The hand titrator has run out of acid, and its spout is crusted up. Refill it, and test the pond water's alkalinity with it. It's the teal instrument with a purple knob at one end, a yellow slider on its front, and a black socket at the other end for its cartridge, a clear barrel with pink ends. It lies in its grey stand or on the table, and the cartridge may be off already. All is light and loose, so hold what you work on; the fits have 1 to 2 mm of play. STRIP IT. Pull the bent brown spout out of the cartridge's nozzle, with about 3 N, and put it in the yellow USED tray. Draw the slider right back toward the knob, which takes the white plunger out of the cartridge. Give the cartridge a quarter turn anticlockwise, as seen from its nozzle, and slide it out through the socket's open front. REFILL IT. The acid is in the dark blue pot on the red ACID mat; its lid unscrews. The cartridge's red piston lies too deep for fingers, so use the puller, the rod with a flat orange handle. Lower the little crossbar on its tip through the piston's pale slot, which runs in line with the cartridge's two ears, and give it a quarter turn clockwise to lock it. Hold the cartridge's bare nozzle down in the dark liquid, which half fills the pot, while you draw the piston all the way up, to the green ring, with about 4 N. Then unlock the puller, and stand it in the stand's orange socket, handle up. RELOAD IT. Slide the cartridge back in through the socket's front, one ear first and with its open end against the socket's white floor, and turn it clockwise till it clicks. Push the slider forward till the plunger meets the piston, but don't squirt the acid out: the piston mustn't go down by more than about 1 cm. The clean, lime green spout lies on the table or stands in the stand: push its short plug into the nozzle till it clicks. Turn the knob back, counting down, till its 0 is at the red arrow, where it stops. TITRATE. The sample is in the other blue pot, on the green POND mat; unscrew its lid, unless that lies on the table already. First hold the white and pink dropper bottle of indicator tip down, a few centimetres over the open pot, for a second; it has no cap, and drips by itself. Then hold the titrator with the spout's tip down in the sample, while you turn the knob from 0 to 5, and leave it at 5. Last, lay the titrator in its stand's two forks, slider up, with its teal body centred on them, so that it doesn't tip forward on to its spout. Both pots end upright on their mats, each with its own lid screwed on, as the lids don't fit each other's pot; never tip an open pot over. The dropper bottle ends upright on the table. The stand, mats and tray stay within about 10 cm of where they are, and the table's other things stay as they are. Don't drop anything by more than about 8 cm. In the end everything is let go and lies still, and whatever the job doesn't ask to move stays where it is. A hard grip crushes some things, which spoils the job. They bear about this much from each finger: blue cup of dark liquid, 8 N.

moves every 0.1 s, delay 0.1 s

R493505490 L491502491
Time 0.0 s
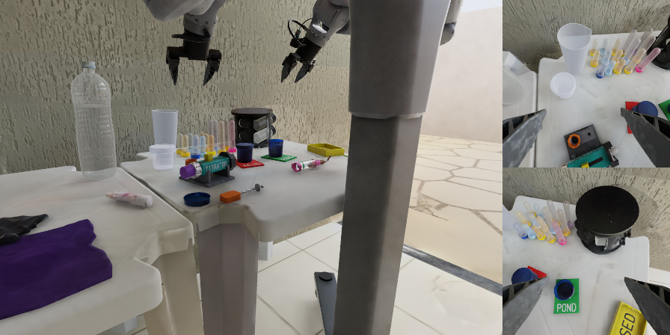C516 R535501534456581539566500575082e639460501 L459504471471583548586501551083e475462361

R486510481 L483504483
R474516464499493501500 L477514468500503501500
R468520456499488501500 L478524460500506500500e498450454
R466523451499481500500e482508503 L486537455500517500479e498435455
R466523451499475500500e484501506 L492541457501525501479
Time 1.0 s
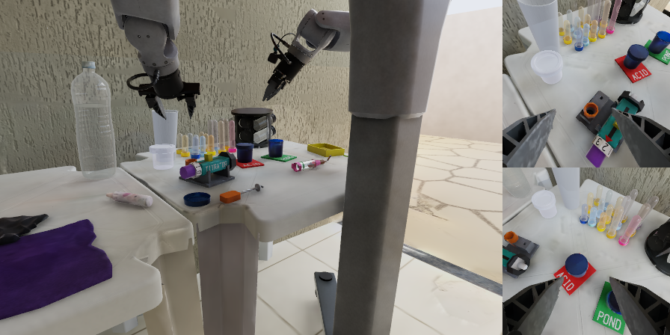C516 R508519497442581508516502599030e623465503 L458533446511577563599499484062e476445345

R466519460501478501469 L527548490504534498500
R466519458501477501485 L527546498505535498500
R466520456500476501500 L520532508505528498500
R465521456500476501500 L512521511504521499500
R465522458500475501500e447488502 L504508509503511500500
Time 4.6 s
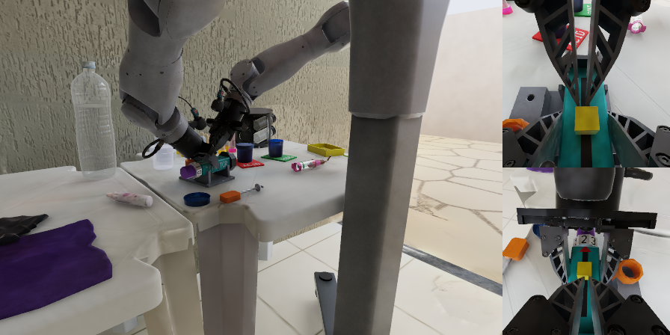C516 R473549451456572447422499563004e568463491 L476559453545571554577499437040e479469363

R491503485490501507500
R491500485494500503500
R492499486
R494497490
R497497494
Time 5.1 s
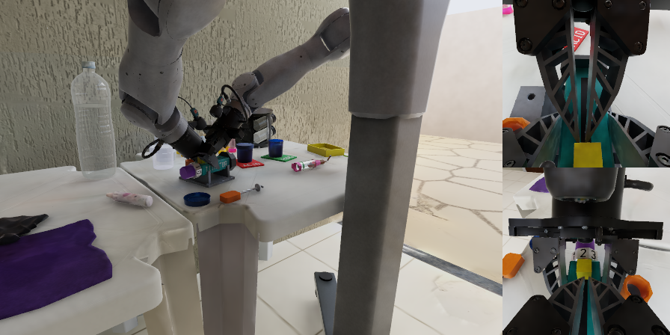C516 R470551447453566441422500563004e568468487 L475559453545572554577499437040e479469363

R498497495
R498497495
R498497495
R498497495
R498497495
R498497495
R498497495
R498497495
R498497495
R498497495
R498497495
R498497495
R498497495
R506493504499502502500
R514488512499504502500
R526485529499509502500 L501500500500500500518
R533486545500514503500 L501500500500500500518
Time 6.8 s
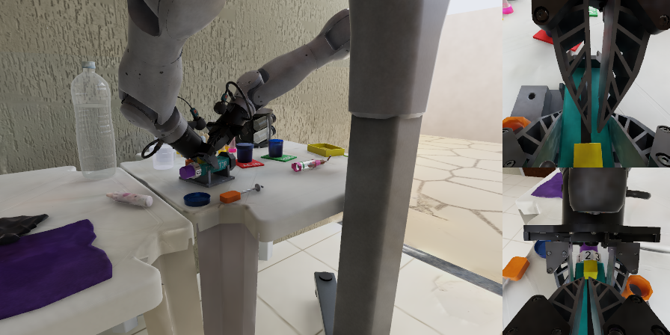C516 R476545452445563445428498569004e580467495 L476559453545571554577499437048e478468362

R539489550499518504500 L497494496499500500516
R540491550499520505500 L492488491
R542496548498523505540 L497477499
R540498549498526506540 L505470509
R540504549498530507540 L518471528502507507500
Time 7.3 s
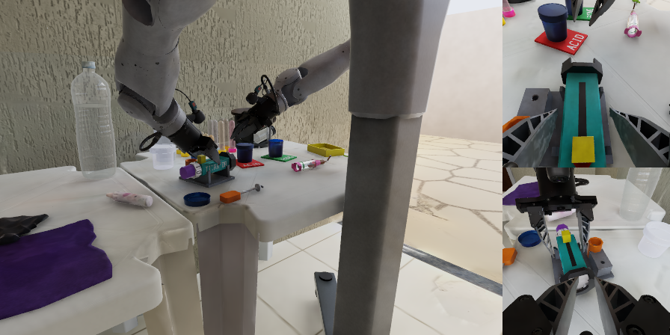C516 R493541476420553471462493592042e608467503 L477551455544573552576500435057e477466363

R539508548497533508534 L524475541504513513500
R536516543496536508521 L530478550506523520500
R531522541496537508508 L529481551506530526500
R520531529496535508500 L528482553505533526520
R509539522497534508500 L526483554504534525520
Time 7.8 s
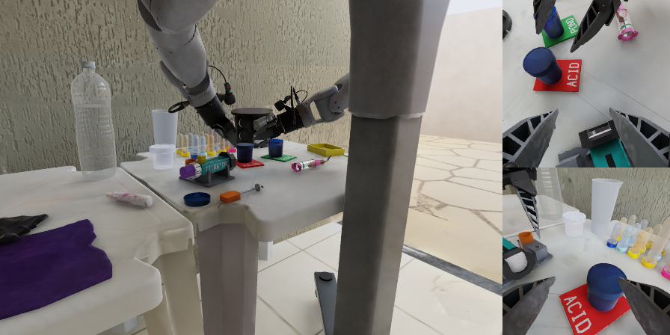C516 R505549499411537527527496596069e621475496 L491543477533586539532528410071e475466379

R497537506497523505500 L522485552503536523511
R491533496497512503500 L519488549501537522500
R492516499499506502500 L512492543500537522500
R498507499 L509493539499538521500
L502497530497538519500
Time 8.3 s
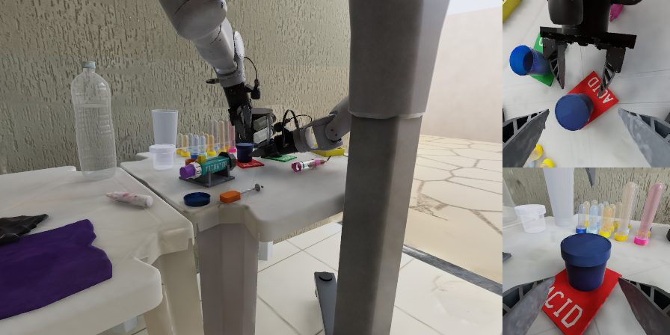C516 R503559499415534541543500590069e615485487 L498540498518596520456526414077e478463408

R501501502 L499500526495539517500
R501500502 L494505517493539515500e518479546
R501500502 L493507511492539514500
L490508505493531512500
L494507503495523508500
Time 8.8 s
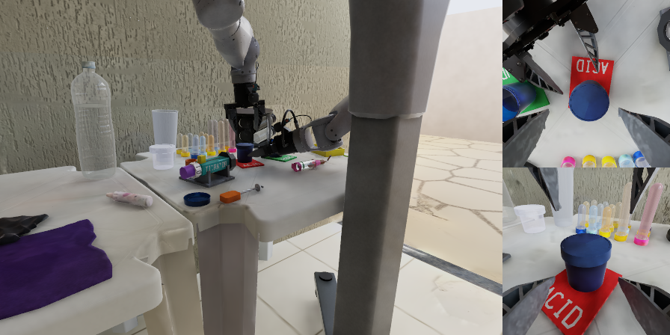C516 R503559499415534541543500590069e615486487 L497543504502600501408503460077e485456427

L496504501497512504500e506490512
L498501501e501491506
L494498502
L496499501
L498499501
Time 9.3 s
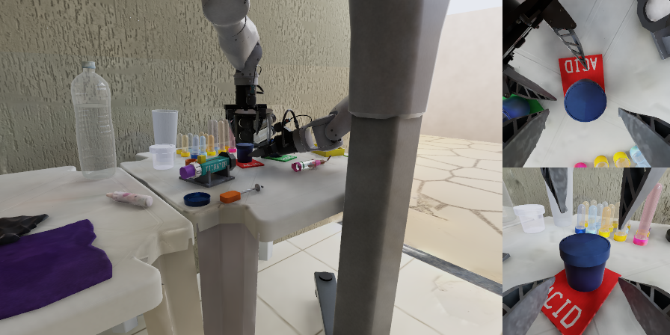C516 R503559499415534541544500590069e614486486 L497544504500600499406500466077e488454431

L498499500
L498499500
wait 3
R493504502500500500491 L499513500500499500492
R485508505500500499491 L499526499500499499492
R480506506499500500494 L501528497499500499495
R480504507 L502521497e508501507
R484503506 L503511498e503494506
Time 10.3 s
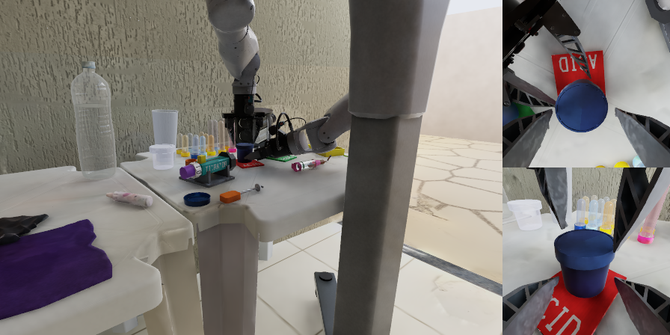C516 R497562502416535541544500590060e610487485 L496554504501600499406501465069e491456432

R487502505 L498503499
R492500502 L498499501500500501479
R496498501 L501500501501500500479
R498498500 L501500501501500500489
R498498500 L500500500500500500491
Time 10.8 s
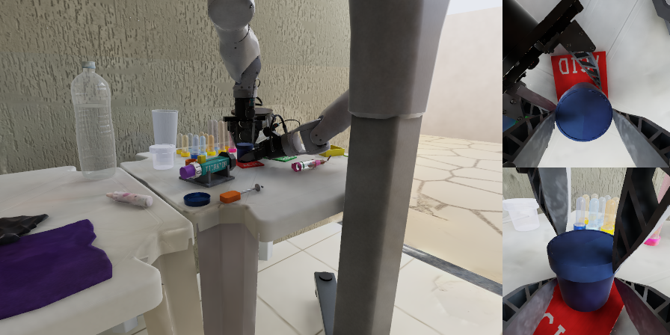C516 R495563503416535541544500590060e606488484 L496554504500600500406500466058e491455433

R498498500 L500500500500500500491
R498498500 L500500500500500500491
R499499500500500500485
R499499500500500500485
R500500500500500500491
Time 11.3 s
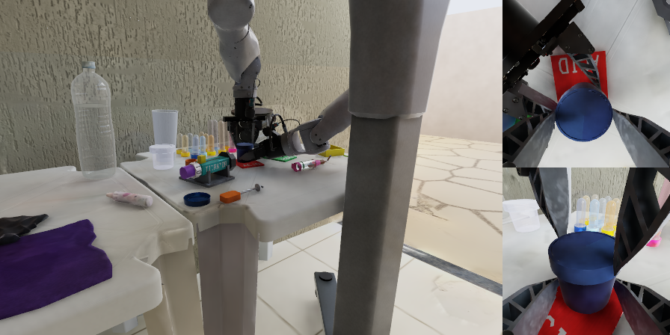C516 R494563503416535541543500590053e606488484 L496554504500600500406500465058e491455433

R500500501501500500492
R500500501501500500492
R500500501500500500492
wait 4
L500500500500490500490
L500501499500480500490
L500502499500469499490
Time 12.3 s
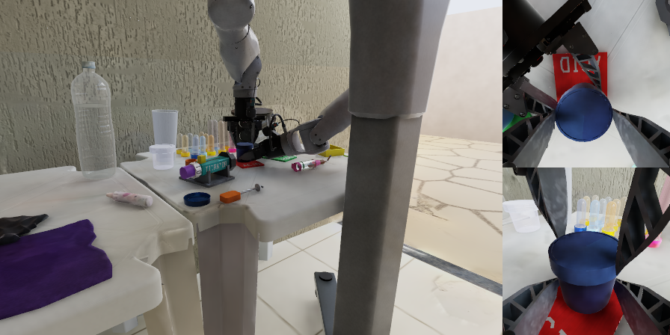C516 R494563503415534541543500590053e606488484 L495554504499600500412500453058e491456433

L500503499500462499490
L499502498500460499490
L500502497500461500490
L500502497499461499490e501502500
L500502497499460499490e501501500
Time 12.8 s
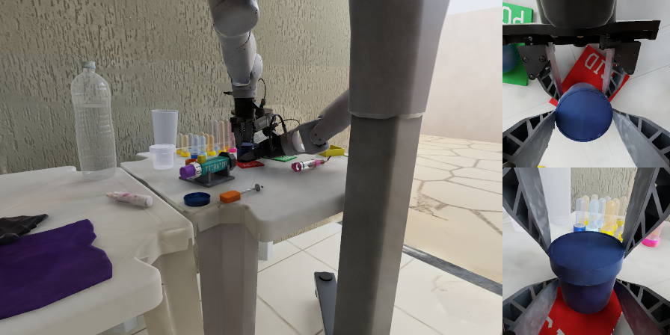C516 R494563503416535541544500590053e606487484 L495554504501600500473501404058e492460432

L499502497499461501490
L501502497500461500490
L501502497500468499490
L501502497500474499490
L501497498500486500490
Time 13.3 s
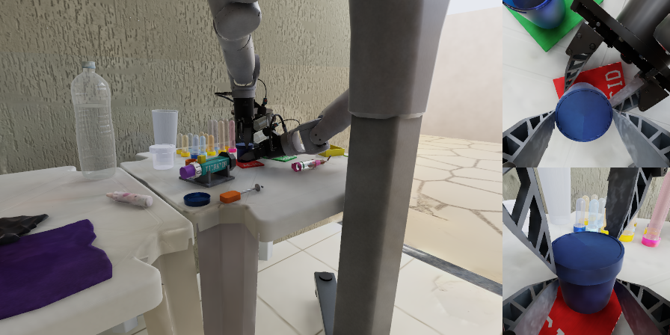C516 R494563503416535541544500590053e606488484 L495554503500600501530501405058e492461431

L501493499500496500490
L501490500
L500489500
L500493500
L499497501e498494502
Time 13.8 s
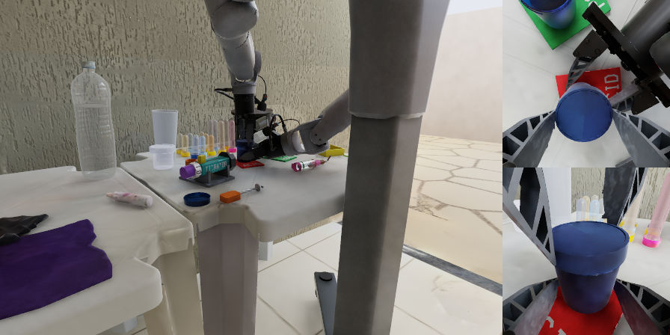C516 R494563503415534541543500590053e606488484 L496550502500600500531500405058e491460430

Le499495503
L496499500
L497500500
L498500500
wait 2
R500500500500500500517 L496490499500502500490
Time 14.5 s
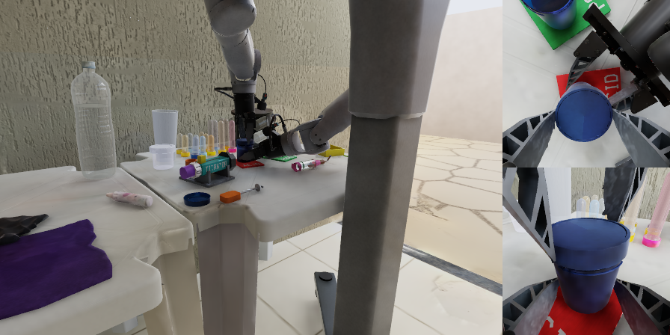C516 R494563503415534541543500590053e607487484 L495550502500600500532500405058e489458430

R500500500500500500517 L494479497500505500490
R510496495500499499512 L486475494500511500490
R521492491500498498500 L479478490500517500490
R538490488501494495500 L471494485500520501490
R549488486501490492500 L469509484501522501490
